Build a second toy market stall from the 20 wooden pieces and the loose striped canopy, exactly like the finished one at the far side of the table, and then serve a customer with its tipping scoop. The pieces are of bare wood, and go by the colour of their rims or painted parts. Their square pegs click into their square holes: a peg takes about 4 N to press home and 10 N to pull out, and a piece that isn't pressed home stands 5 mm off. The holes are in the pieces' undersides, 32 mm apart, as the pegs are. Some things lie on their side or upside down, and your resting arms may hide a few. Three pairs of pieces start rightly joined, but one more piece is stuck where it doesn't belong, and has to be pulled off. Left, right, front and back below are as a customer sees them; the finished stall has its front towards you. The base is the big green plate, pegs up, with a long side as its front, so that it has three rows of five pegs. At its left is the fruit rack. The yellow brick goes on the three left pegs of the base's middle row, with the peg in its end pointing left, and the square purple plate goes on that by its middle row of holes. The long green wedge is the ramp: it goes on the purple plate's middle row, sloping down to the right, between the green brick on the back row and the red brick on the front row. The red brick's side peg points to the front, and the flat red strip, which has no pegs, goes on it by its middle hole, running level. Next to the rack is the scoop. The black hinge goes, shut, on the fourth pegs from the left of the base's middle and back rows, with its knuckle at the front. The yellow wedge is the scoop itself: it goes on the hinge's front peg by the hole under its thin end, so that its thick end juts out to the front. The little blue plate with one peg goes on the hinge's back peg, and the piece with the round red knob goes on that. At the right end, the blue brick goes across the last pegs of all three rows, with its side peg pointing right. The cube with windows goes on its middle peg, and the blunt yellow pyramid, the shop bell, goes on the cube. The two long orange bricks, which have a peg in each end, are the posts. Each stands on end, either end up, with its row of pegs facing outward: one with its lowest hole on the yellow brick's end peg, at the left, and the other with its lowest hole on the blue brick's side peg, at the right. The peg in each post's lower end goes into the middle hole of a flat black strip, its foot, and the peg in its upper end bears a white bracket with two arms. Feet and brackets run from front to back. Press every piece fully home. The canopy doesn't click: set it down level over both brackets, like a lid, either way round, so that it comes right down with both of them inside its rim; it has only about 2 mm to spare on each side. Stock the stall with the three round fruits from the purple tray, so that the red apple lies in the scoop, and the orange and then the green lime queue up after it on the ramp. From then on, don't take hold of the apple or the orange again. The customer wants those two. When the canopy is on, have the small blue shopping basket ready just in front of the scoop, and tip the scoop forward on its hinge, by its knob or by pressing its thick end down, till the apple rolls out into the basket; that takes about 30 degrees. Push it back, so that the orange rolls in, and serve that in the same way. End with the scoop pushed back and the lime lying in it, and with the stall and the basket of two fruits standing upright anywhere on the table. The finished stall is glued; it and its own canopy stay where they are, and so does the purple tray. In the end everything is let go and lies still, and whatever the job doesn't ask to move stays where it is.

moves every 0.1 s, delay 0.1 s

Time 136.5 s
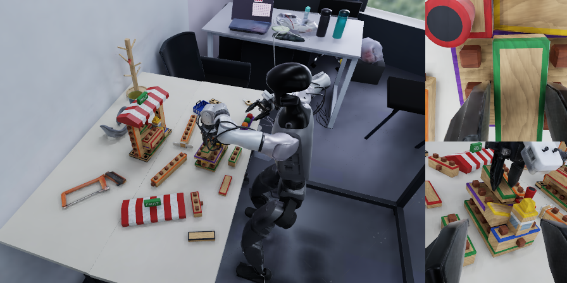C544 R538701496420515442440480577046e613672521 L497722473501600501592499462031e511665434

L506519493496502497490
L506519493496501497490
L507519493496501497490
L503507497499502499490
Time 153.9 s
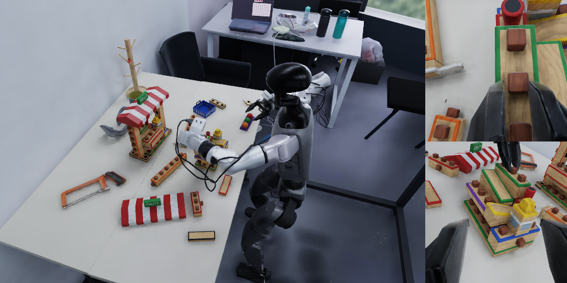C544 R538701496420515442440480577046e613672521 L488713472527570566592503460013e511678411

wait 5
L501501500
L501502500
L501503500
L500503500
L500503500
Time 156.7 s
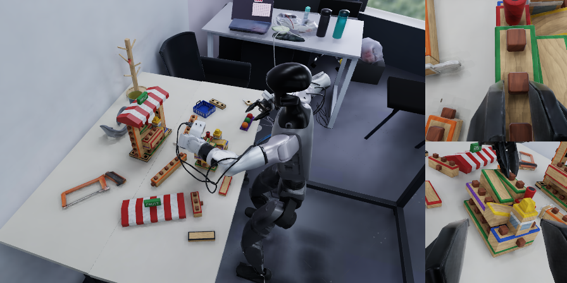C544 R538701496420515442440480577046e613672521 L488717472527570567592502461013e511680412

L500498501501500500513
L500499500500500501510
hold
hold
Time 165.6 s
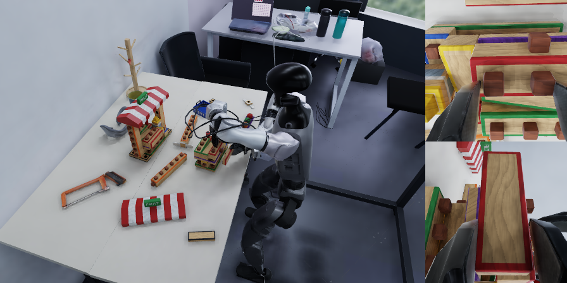C544 R515722463420499440500400501031e574701525 L504714468500600500461499408045e512657427

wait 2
L500501500
hold
L500502500
L499503500
L500504500
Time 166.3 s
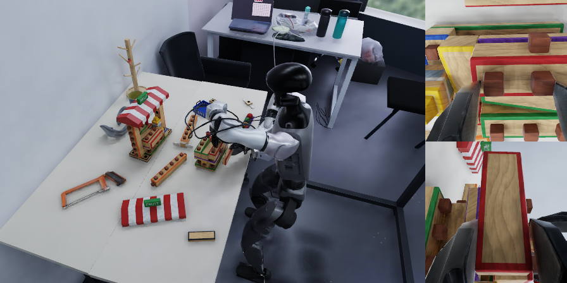C544 R515722463420499440500400501031e574701525 L505715468500600499461499408045e512657427

L500504500
L501505501
L502507499499500499490
L503508498498500499490
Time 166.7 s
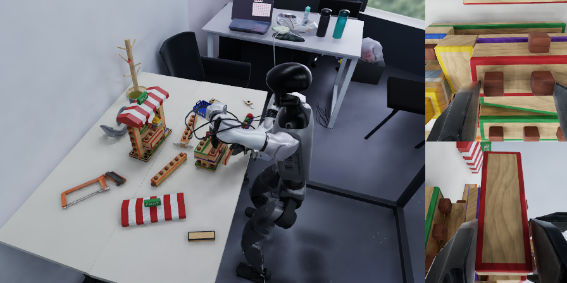C544 R515722463420499440500400501031e574701525 L504716468499600500462499408045e512657427

L504511497498501498490
L505514496497501497490
L506514495497501497490
L506514495497501496490
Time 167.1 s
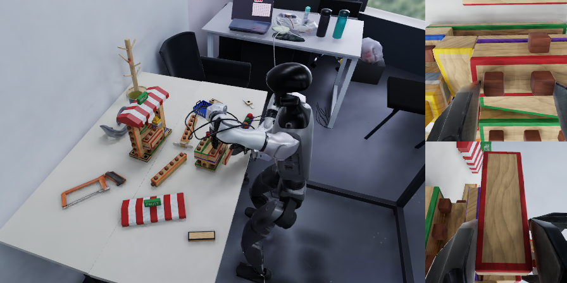C544 R515722463420499440500400501031e574701525 L504717468499600499462499408045e512658427

L506512495498501497490
L505510495498501497490
L506510495498501497490
L505510495498500497490
L505510495498500497490
L505510496498500497490
L506510496498501497490
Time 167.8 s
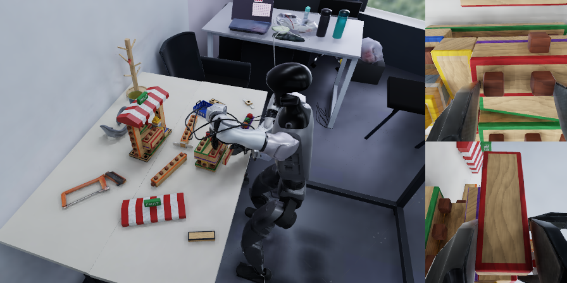C544 R515722463420499440500400501031e574701525 L504718468499600499462499408045e512658427

L506510495498501497490
R496501502 L506510495498501497490
R493501503501500501490 L505510496498500497490
R490502504 L505510496498500496490
R489502505 L505510496498500496490
R491501503 L506510495497501496490
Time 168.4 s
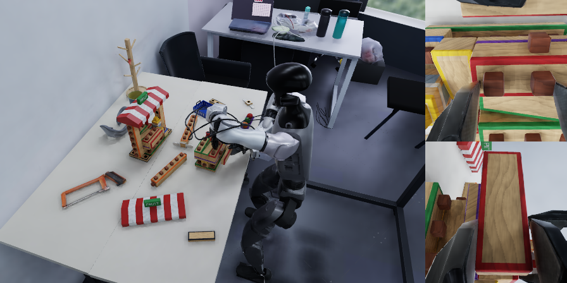C544 R514722464420499439501400499031e573700525 L504718468499600499461499408045e512658427

R493500502 L506510495497501497490
R495500501 L505510495497500497490
R496500501 L505510495497500497490
R497500501 L505510495497500497490
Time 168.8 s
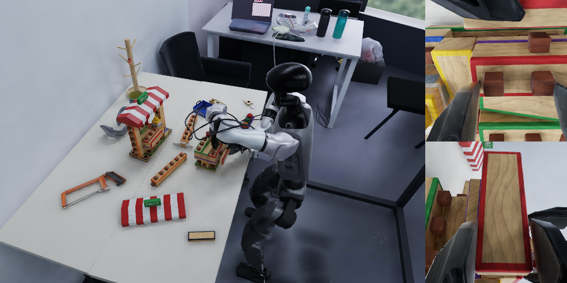C544 R512723464420500439501400499031e572700525 L504718468499600499461499408045e512658427

R497499501 L505510495497500497490
R497499501 L505510494497500497490
R497499501 L504510494497500497490
L505510495497500497490
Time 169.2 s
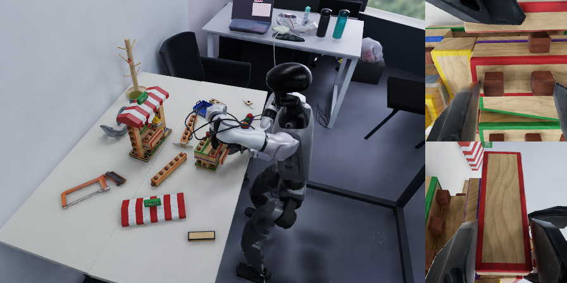C544 R512722464420499440501400500031e572700525 L504718468499600499461499408045e512658427

L505510495497500497490
L505510495497500497490
L505510495498500497490
R499500500500500499490 L504510494497500497490
R498500500500499498490 L505510495497501497490
R497500501 L505510495497501497490
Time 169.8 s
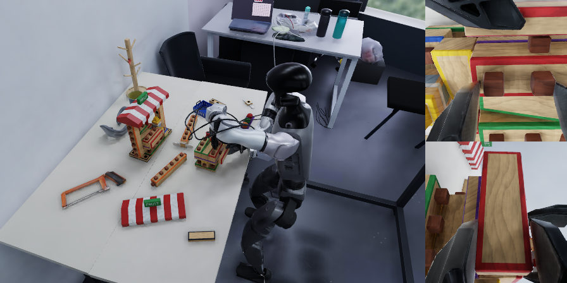C544 R511722464420499440501400500031e572700525 L504718468499600499461499408045e512658427

R498501501 L505510495497500498490
R498502503 L505510495498500497490
R497502503 L505510495498500497490
R497500502 L506510495497501497490
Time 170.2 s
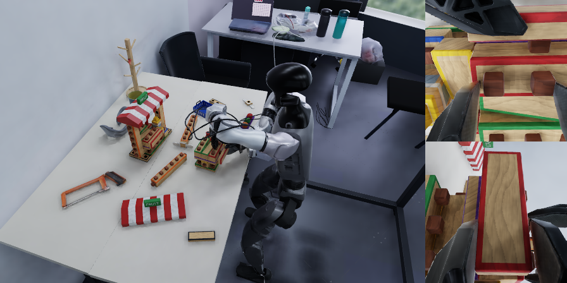C544 R510722464421500439500400500031e571700525 L504718468500600499461499408045e512658427

R497500503 L506510495497501497490
R497500503 L506510495498500497490
R498500503 L505510495498500497490
R498500503 L506510495497501497490
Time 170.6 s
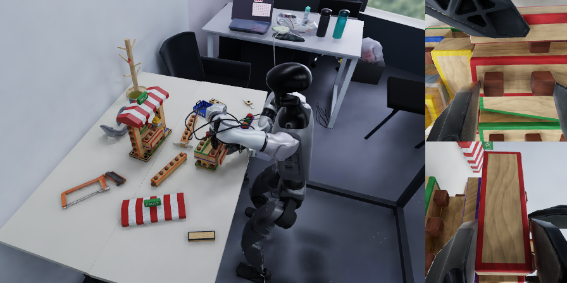C544 R510722464422500438499400501031e571700525 L504718468499600499461499408045e512658427

R498500503 L506510495497501497490
R498500503 L505510495497500497490
R498500503 L505510495497500497490
R498500502 L505510495497500497490
R498500502 L505510495497500497490
R498501502 L505510495497500497490
R499501502 L505510495497500497490
R499501502 L504510494497500497490
R500500503 L504510494497500497490
R500500503 L505510494498500497490
R500500503 L505510495497500498490
R500500503 L506510495497501497490
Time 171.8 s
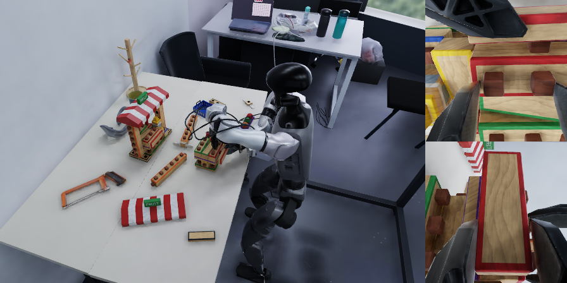C544 R510722465421501438499400500031e571699525 L504718468499600499461499408045e512658427

R502501501 L505510495497501497490
R502501501 L505510495497501497490
R502501502 L505510494497500497490
R502501501 L505510494497500497490
R502501501 L505510495497500497490
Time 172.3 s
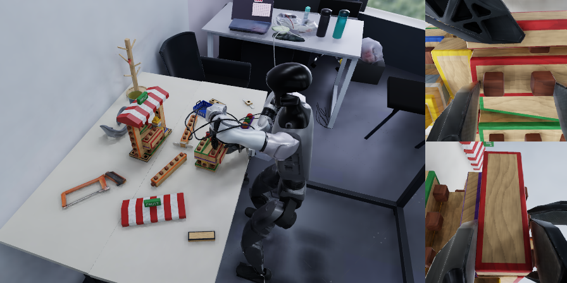C544 R510722465421501438499400500031e571699525 L504718468499600499461499408045e512658427

R502501501 L505510495497501497490
R502501502 L505510495497501497490
R502501501 L504510494497500498490
R502501501 L505510494497500498490
R502501501 L505510495497500497490
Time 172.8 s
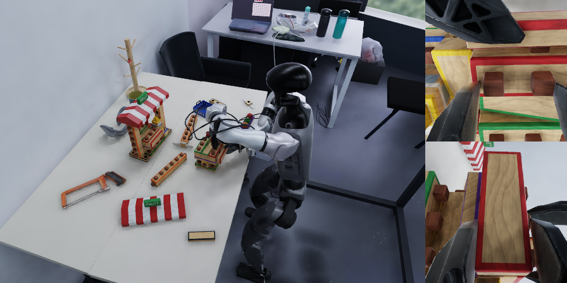C544 R510722465421501438499400500031e571699525 L504718468500600499461499408045e512658427

R502501501 L506510495497501497490
R502501501 L505510495498501497490
R502501501 L505510494497500497490
R502501501 L506510495497501497490
R498501504501501501490 L506510495497501497490
R494501507501503501490 L507509495498502497490
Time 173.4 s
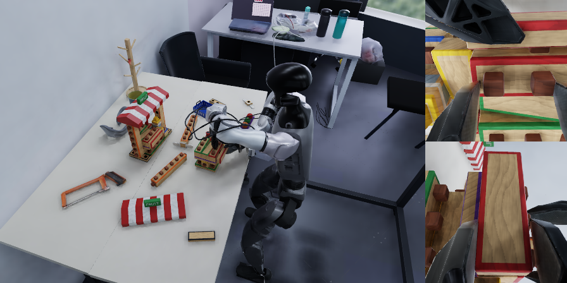C544 R510722465421501438499400500031e571699525 L504718468500600499462499408045e512658427

R490501511502505502490 L508508496498502496490
R487501513503507503490 L510508496497503496490
R487501513503507503490 L510508496497503496490
R488501514504506502490 L509508495497503496490
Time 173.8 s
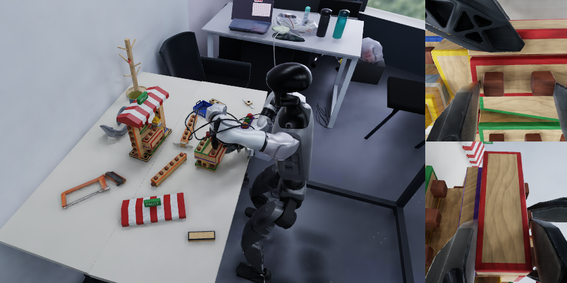C544 R508722466421500439501400499031e571700525 L504718468499600499462499408045e512658427

R490500512503505502490 L508507495498503496490
R491500512503505502490 L508507496498503496490
R491500512503505502490 L509508496497503496490
R491500512503505502490 L509508496497503496490
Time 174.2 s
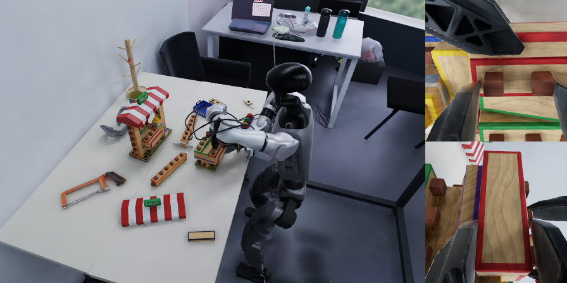C544 R508722466420499439501400500031e570700525 L504718468499600500461499408045e512658427

R491500511503505502490 L509508495497503496490
R491500511503505501490 L509507495498503496490
R491500512503506501490 L509507495498503496490
R491500512503506502490 L509508496497503496490
R497499503501502500490 L504503498499502499490
R503499495500499499490 L497497501501500501490
R503499496500499499519 L498498501501500501514
R503499497500499500519 L499498500500500500513
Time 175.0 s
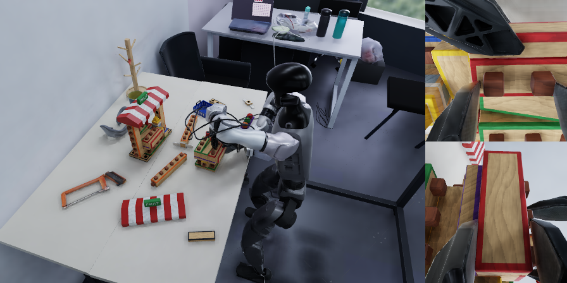C544 R507722466420500440501400499034e570700525 L504718468499600500461499408046e512658427

R504500494499497500513 L500498500500500500509
R504500494499497500500
R504500494499497499500 L501498501
R504500494 L501498501
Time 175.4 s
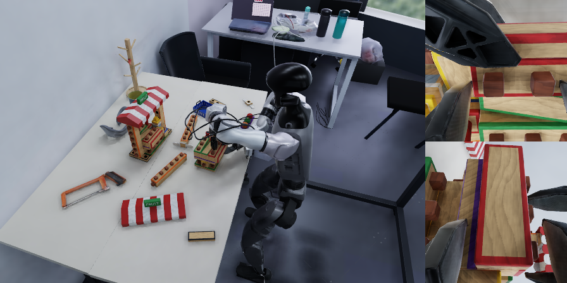C544 R507722467419500441501400498049e571700525 L504718468499600500461499408057e512658427

R504500494
R503499495
R502499496
R502500498
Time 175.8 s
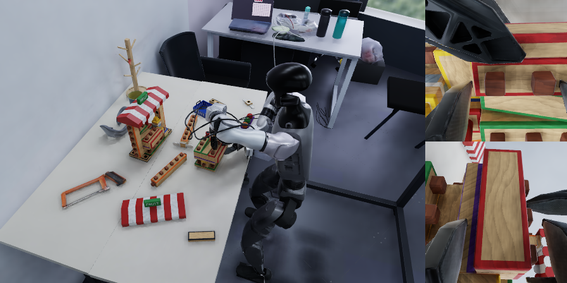C544 R508722466420500440501400499049e571700525 L504717469499600500461500408057e512658427

hold
hold
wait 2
R508500506 L500491500
R515501512 L500481500
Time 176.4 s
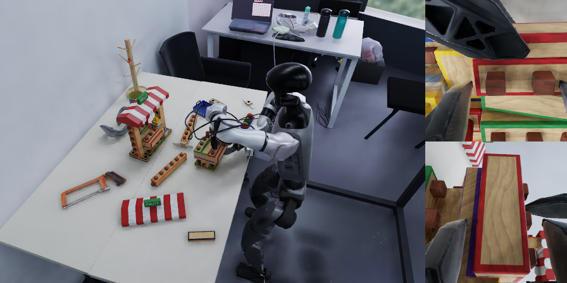C544 R508722466420501440500400499049e571699525 L504717469499600500461500408057e512658427

R520499522506502494500 L485479496507497506500
R521497529511503488500 L470483491514494511500
R521494539518506479500 L450491482521494520500
R521494545521508473500 L440496478524496527500
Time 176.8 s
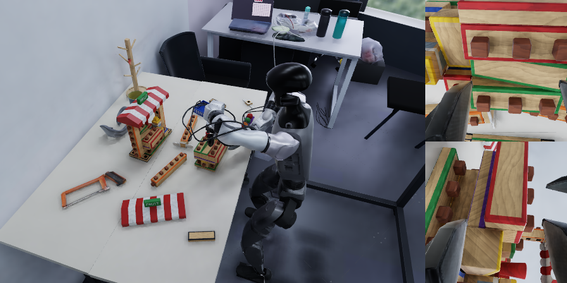C544 R515723475420515442490401488049e578690530 L498710466492599511466507406057e513655420

R522493549522512469500 L435504473521499531500
R521493548521514468500 L436509474516504532500
R521494548518517468500 L436514475509509531500
R521496550517520468500 L434517473505511530500
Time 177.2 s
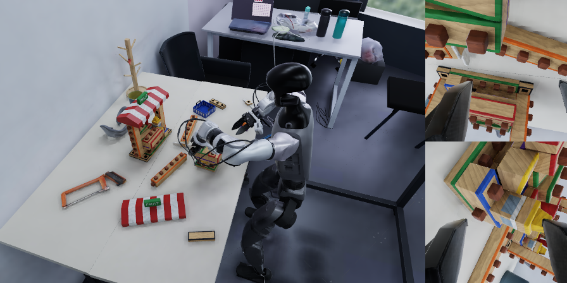C544 R523720494426557465454418465049e586667532 L476713456461586533464519409057e515659404

R523498553514523467500 L437522474498514526500e495525498
R522499555513526468500 L440525473494514523500e492526507
R523501557509529469500 L454520482493512517500
R522502560507532470500 L465515489494508512500
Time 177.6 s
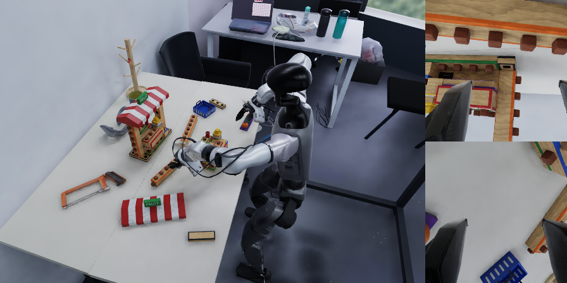C544 R531719511449586494419450468049e590654528 L457722448446573541446508416057e514667403

R524506562503534472500 L481511492496504506500
R523510561499535474500 L490506494497501503500
R524516557493534477500 L496501495
R523520553490532480500 L499502497
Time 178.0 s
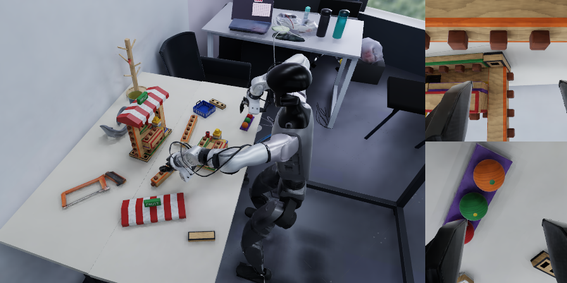C544 R540723529483598509401483500049e588656529 L450725446442570542442501418057e512671407

R518520541491524487500 L500502498
R512519529493517493500 L500502498
R507510517497510497500 L500502499
R503503511499506499500
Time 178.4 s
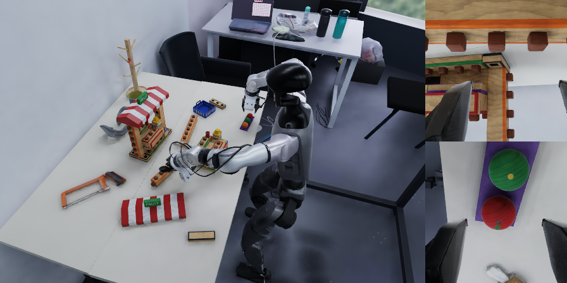C544 R546731540500600500403500525049e586663532 L450725446442570541442500419057e512671407

R501498507501503500500
R500498506
R500498505
R500498505501503501500
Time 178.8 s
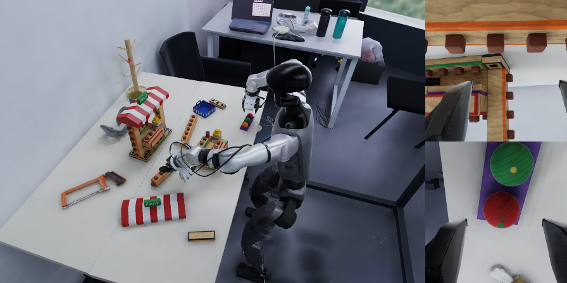C544 R546732541501600500403501526049e585663532 L450725446442570541442500419057e512671407

R499498505
R499497504
R499498503
hold
